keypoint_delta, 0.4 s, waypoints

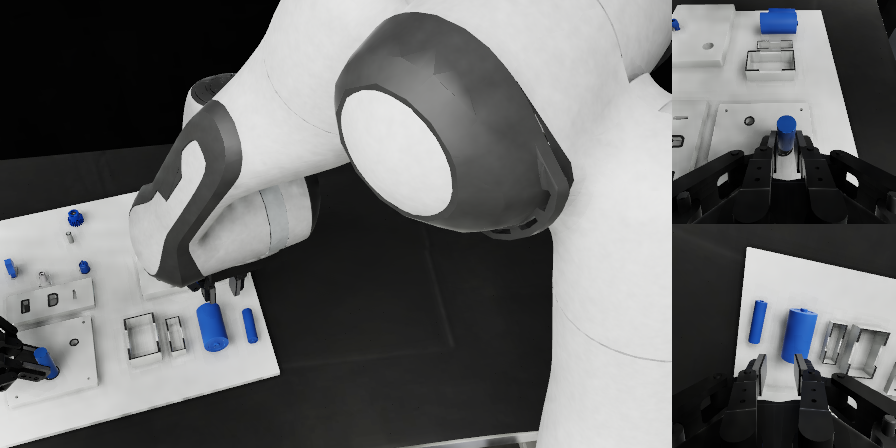R -148 777 594, -13 99 3, -88 -10 -46, 26. L -378 809 499, 68 71 19, 27 0 -96, 15. Camera 858, 0 74 67, 100 0 0

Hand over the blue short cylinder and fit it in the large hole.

R508508510531497486524505503 L498499503496499514504499486
